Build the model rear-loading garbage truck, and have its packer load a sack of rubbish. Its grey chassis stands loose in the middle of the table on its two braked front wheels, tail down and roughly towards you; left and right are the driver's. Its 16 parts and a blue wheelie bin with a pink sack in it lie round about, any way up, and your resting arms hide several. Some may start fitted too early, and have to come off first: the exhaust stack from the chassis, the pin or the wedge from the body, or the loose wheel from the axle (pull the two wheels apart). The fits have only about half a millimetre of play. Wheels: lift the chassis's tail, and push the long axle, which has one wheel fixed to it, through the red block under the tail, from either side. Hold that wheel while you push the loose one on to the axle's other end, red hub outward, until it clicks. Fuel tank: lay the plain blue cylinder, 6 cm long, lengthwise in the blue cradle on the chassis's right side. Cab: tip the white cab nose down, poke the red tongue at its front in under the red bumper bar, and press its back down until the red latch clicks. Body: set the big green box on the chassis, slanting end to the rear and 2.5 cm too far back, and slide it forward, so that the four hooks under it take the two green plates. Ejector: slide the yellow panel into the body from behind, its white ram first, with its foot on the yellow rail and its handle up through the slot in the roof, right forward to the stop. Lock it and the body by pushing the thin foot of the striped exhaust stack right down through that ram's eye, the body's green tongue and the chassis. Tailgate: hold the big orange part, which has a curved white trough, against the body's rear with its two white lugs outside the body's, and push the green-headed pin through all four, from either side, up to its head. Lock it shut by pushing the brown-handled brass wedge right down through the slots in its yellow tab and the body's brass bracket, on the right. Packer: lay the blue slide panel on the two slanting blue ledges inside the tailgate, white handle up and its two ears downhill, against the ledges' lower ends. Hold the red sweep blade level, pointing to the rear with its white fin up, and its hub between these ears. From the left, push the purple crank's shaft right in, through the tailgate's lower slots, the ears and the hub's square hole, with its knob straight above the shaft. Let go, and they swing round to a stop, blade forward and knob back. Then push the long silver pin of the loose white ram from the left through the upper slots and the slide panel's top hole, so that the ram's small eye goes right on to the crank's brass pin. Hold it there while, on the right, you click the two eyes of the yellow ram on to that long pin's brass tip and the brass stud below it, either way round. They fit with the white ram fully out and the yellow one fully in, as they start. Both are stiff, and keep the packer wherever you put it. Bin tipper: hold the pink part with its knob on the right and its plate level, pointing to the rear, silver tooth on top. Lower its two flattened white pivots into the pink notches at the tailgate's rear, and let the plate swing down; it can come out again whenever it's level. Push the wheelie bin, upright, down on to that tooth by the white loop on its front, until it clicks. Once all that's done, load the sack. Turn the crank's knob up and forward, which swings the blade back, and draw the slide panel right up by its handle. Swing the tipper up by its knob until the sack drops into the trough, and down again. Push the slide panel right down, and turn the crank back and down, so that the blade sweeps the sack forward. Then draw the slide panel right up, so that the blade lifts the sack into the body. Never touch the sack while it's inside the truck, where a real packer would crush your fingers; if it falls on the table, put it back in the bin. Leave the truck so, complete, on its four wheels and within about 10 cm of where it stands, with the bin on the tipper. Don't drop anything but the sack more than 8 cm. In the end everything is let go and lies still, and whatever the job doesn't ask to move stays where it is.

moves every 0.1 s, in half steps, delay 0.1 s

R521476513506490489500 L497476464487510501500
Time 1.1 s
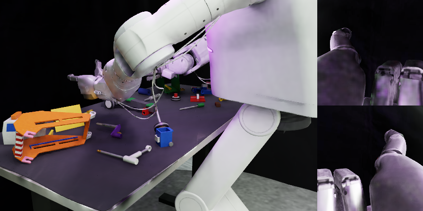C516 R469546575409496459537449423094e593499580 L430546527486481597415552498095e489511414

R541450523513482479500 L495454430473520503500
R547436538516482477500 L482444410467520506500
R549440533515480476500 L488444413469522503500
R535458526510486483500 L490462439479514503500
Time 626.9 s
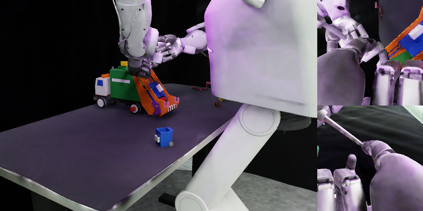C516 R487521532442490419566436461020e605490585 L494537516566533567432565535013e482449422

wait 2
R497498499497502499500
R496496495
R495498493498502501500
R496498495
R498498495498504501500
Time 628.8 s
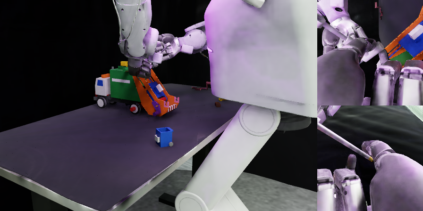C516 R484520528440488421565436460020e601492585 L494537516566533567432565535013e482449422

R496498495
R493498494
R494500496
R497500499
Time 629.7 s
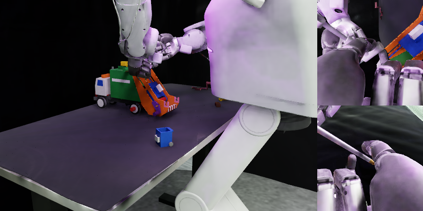C516 R483520527440488421565435460013e600492584 L494537516566533567432565535013e482449422

hold
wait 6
L500500500500500500515
L500500500500500500515
L500500500500500500512
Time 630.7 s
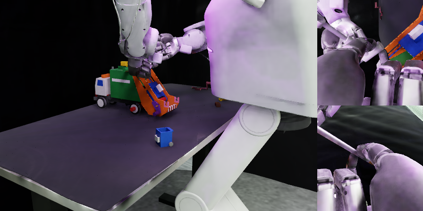C516 R483520527440488421565435460004e600492584 L494537516566533567432565535021e482449422

hold
hold
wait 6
L494498496
L490496491
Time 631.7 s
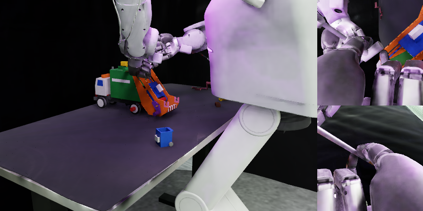C516 R483519527440488421565435460004e600492584 L494537516566533567432565535023e482449421

L489494490
L491496491
L491496491
L492496492
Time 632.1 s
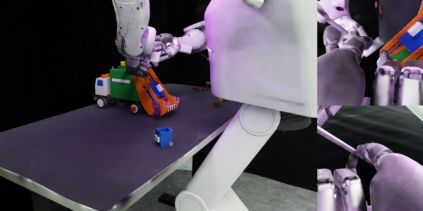C516 R483519527440488421565435460004e600492584 L492536514566533567432565535023e483448420

L492496492
L492498492
L493498494
L494498496
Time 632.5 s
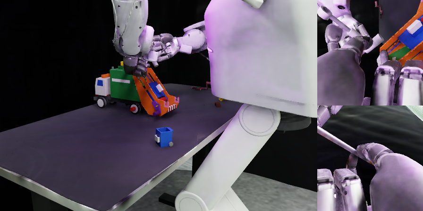C516 R483519527440488421565435460004e600492584 L490536513566533567432565535023e483447418

L496498495
L495498493
L495498493
L494498496
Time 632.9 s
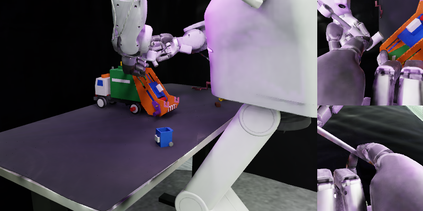C516 R483519527440488421565435460004e600492584 L489535512566533567432565535023e484447417

L494498496
L495498493
L495496493
L496496495
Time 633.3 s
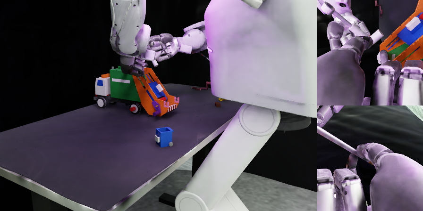C516 R483519527440488421565435460004e600492584 L488534511566533567432565535023e484447416

L496498495
hold
hold
hold
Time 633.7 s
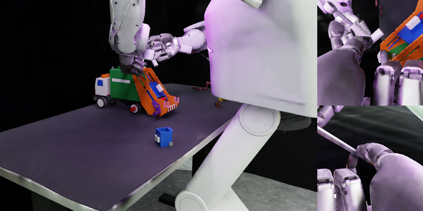C516 R483519527440488421565435460004e600492584 L488534510566533567432565535023e484446416

hold
R500488500498500501498 L500500500500500500507
R500476500 L500500500500500500507
R500470500497500503498
R500470500
R500472500
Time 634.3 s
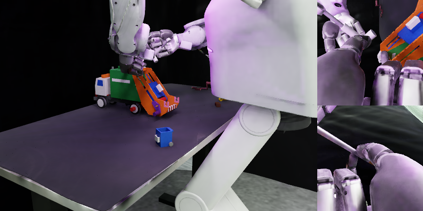C516 R483514527440486421566436461004e601491585 L488534510566533567432565535029e484446416

R499472503498500501498
R499474503
R501474502487498506498
R502474505476498511498
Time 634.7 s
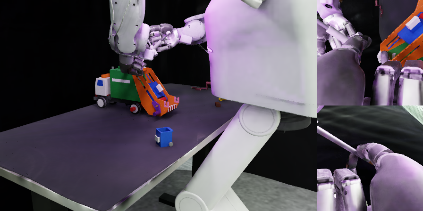C516 R483508527441481422568435465004e601490585 L488534510566533567432565535029e484446416

R502484505484498507498
R502494505483498510498
R503498507473496514498
R505502507471496513498
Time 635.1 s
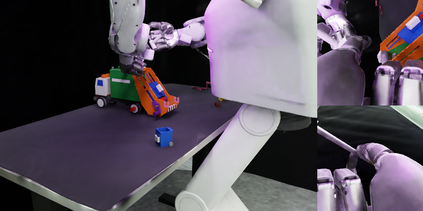C516 R484506528445463425574436477004e602494584 L488534510566533567432565535029e484446416

R505500507472496515498
R504500505472496515498
R502502504471496513498
R501502502484498507498 L502498499502498484500
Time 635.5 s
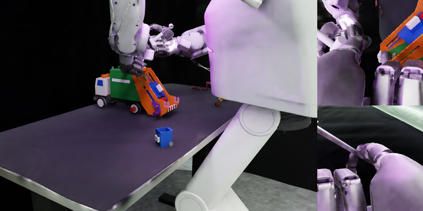C516 R484506530452443434581441492004e601499582 L488534510566533567432565535029e484447415

L504494498505496467500
L504494498507494462500
L504494498508494464500
Re507514495 L504494498508494464500e491536480
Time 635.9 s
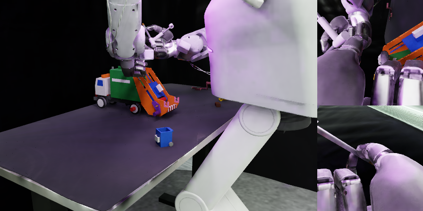C516 R484506530452441435581442494004e600501581 L489533510570512571450579536029e482452413

Re507516495 L504494498507494462500e492536482
L504494498507494462500
L504494498505494463500
L504494498505494463500
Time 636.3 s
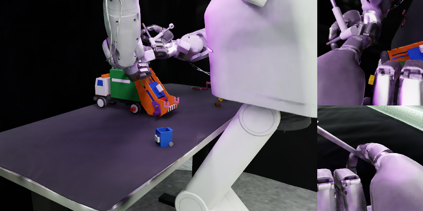C516 R484506530452441435581442494004e601502581 L490531509567489574472588539029e481458410

L504494498507494462500
L504496498507494462500
L504496498507494462500
L504494498506494464500
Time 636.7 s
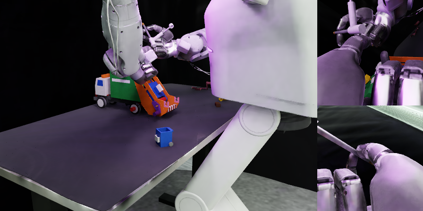C516 R484506530452441435581442494004e601503580 L490530509557466575496590543029e480463410

Re505512496 L505494498506494464500
Re507514495 L505494498507496462500
L504494498507496462500
L504494498505494463500
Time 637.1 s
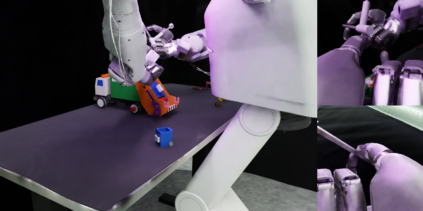C516 R484506530452441435581442494004e601504580 L491528509542449575519586548029e479468410

L505494498506494464500
L504498498504496479500e500522491
L504498498505498481500e501522488
L502496499505496472500
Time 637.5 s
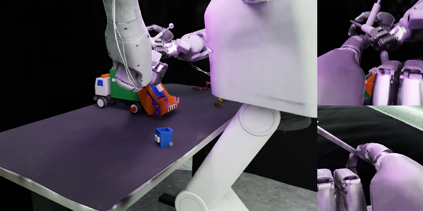C516 R484506530452441435581442494004e601504580 L492527508528439574535578552029e479471410

L502498499503496477500
L504496500505496476500
L504494500507496471500e504526485
L506496499503498477500e506526480
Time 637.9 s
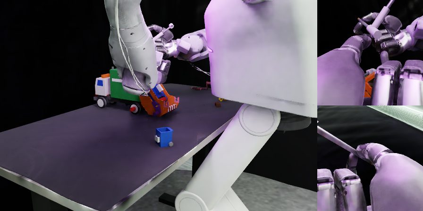C516 R484506530452441435581442494004e602504580 L493526509513432572548568556029e479475409

L501498497503496477500
L502496499505494472500
Re505510496 L504498498503496477500
Re505510496 L504496498505498476500e508528479
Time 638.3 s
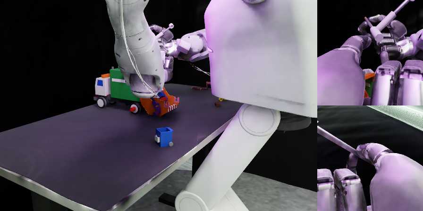C516 R484506530453441435581442493004e602505580 L493525508499429570557557559029e480479406

L504494498507496471500e510534474
L503500497503496477500
L502500499500498491500
hold
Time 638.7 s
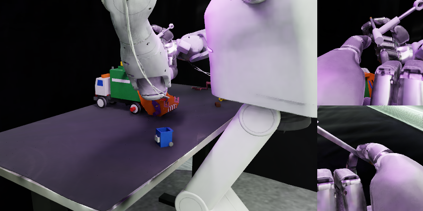C516 R484506530452441435581442494004e602505579 L494524508487428568564546562029e481483404

hold
hold
hold
L501498502501502497500
L500496504
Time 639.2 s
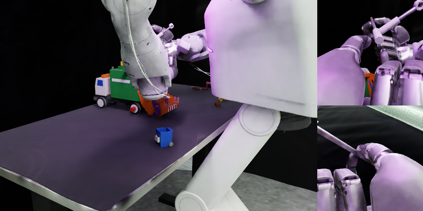C516 R484506530452441435581442494004e602506579 L494524508486428568564546561029e481483404

L501494506
L501494506499502498500e507512486
L500496504e507514482
L499498503500500496500
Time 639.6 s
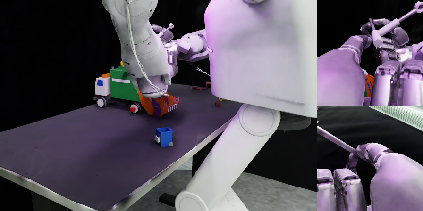C516 R484506530452441435581442494004e602506579 L494523509486428568565546561029e482484403

L500494504
L500494504
L498494505
L500496504e505510491
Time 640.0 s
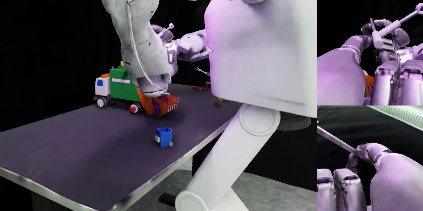C516 R484506530452441435581442494004e602506579 L493522510485428568566545561029e482485402

L500496504e506510489
L500496504
L500494504
L498494505
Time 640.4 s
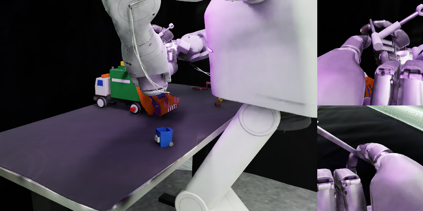C516 R484506530452441435581442494004e602506579 L493521511485428568566545561029e483486401

L498496505
L500494504
L500494504
L499494507
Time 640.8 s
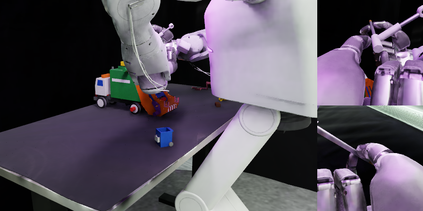C516 R484506530452441435581442494004e602506579 L493520512485428568566545561029e482486401

L499494507e504508494
L500494504e503508492
hold
hold
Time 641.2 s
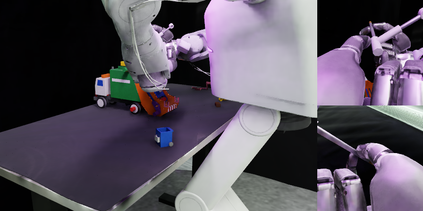C516 R484506530452441435581442494004e602506579 L493519513485428568566544561029e483486401

hold
hold
L500500500500502500469
L500500500500502500469
L498500501500500500488
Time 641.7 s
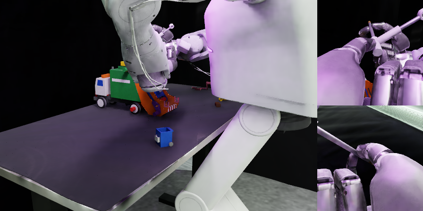C516 R484506530452441435581442494004e602506579 L493519513486428568566544560014e483486401

L498500501500500500488
L500500500500500500488
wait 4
R500500500500500500514
R500500500500500500514
R500500500500500500509
hold
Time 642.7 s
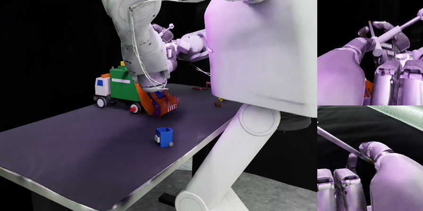C516 R484506530452441435581442494013e602506579 L493519513486428568566544560014e483486401

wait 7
R504504505
R506508508
R507510510
R506508508
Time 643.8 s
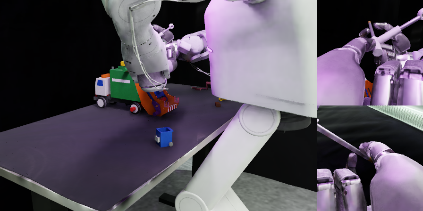C516 R485507531452441435581442494013e603506579 L493519513486428568566544560014e483486401

R506508508
R508508508
R507506506
R505506507
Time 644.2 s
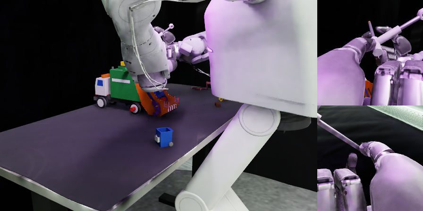C516 R487508533452441435581442494013e604505580 L493519513486428568566544560014e483486401

R505506507
R504506505
R504504505
R504504505
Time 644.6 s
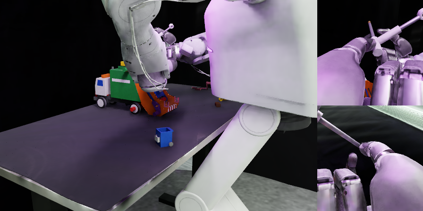C516 R487509534452441435581442494013e605506580 L493519513486428568566544560014e483486401

R504504505
R504506505e507510495
R502506505e507510495
R503506503
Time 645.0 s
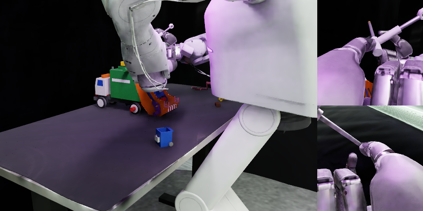C516 R488511535452441435581442493013e606506579 L493519513486428568566544560014e483486401

R503504503
R504504505
R504504505
R502502504
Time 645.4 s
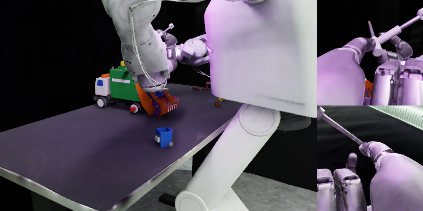C516 R489511536452441435581442494013e607506579 L493519513486428568566544560014e483486401

R500502500
hold
hold
R497504503509498500532 L492508492497502508490
R492508506517498499532 L485514487497504517490
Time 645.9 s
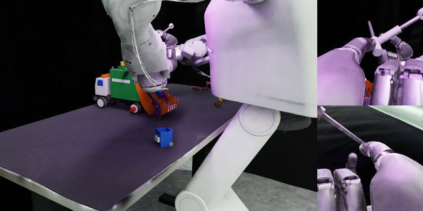C516 R489512536453443433581442492029e607506579 L493520512488428569566546560014e483486400

R490510507520498500516 L483518486495504519490
R490510507518498501500 L485516487497502517490
R491508504518498501500 L483516486497502517490
R491508504520498500500 L483516486495504519490
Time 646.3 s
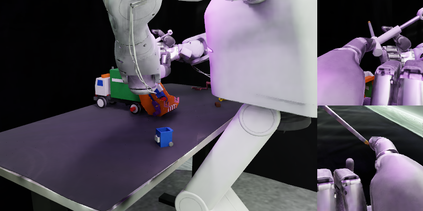C516 R487514537454453425581444485044e605504580 L489524509499430571560557557014e483485399

R490510507522498499500 L483516486495504519490
R490510507519500498500 L485516487495502518490
R489508505517500499500 L485516487495502518490
R490510507520498500500 L483516486495502519490
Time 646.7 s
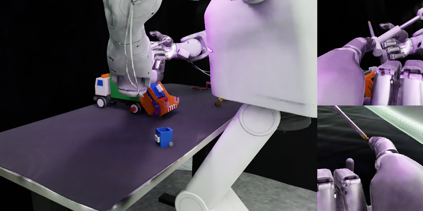C516 R485516539454464419581446478044e604502581 L486527506511433573552567553014e484484397

R488510507520498500500 L482516484495504519490
R489508505518498501500 L485516485497504517490
R491508504520498500500 L485516487497502517490
R492510506520498500500 L485516485495502519490
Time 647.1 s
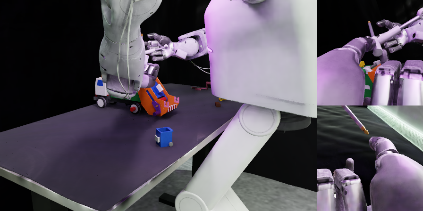C516 R482518540456477413582450472044e602501582 L483530503522437575544575550014e484483397

R490510507520498500500 L483516486495504519490
R489508505517498499500 L484516488497502517490
R489508505517498499500 L485516487495502518490e505506491
R489510505520498500500 L485516485495504519490e506504489
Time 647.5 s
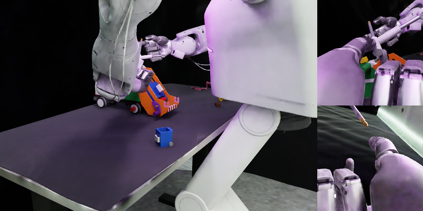C516 R480520541457489411582454466044e600499582 L479534500532444576534582546014e484483396

R490510507522498499500 L482518484495504519490
R492508506520498500500 L485516487497502517490
R490508507518500501500 L485514487497502517490
R489510505520500500500 L483516486495504518490
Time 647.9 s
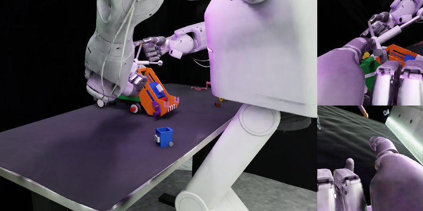C516 R478523543458503409582459460044e598497583 L476537497541451577523587543014e485483395

R489510505520498500500 L483516486495504519490
R490508507517498499500 L485514487497502517490
R490508507519498498500 L485514487497502517490
R489508505520498500500 L483518486495502519490
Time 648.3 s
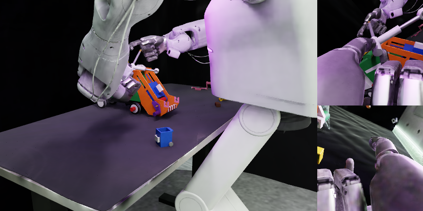C516 R476525544459516410583465456044e595495583 L473541494549460577512591540014e485483394

R489508505520498500500 L482518484495504519490
R491508504518498501500 L485514485495504518490
R490508507518498501500 L485514487497502517490
R490510507520498500500 L483516486495502519490
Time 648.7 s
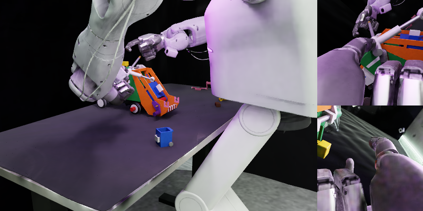C516 R474527545460528413584472453044e593493583 L469544491556470577500593537014e485482394

R489510505522498499500 L483518486495502519490
R489508505520500500500 L484514488497502517490
R490508507518500501500 L485516487497504517490
R490510507520498500500 L483516486495504519490
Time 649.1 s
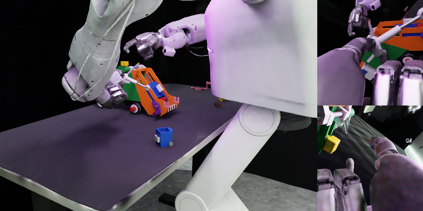C516 R472529547461541417584479450044e591491583 L466548488562480576488593534014e485482394

R488508507520498500500 L483516486495502519490
R489506505517498499500 L484514488497502517490
R491508504517498499500 L485514487497502517490
R489510505520498500500 L484516488495502519490
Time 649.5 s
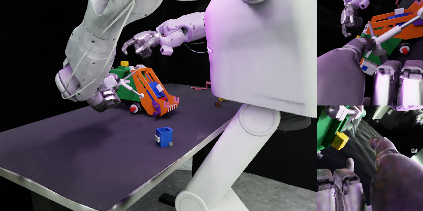C516 R470531548463552423585485449044e588489583 L463551485566491575476592531014e485482394

R490510507522500499500 L483518486495502519490
R489508505518500501500 L484514488497504517490
R489508505521498502500 L486518489495504519490
R488512507524498500500 L489520490494504522490
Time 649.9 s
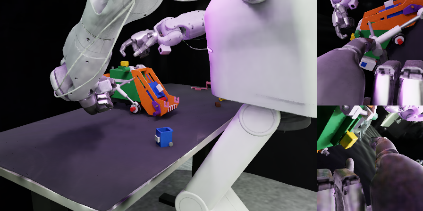C516 R468533549463564432585494448044e586487582 L460555482568504573464589529014e485482394

R488510507522498499500 L490520491494502522490
R491506504515498500500 L491514495496502515490
R496502502506500499500 L502506504499502507490
L509504511
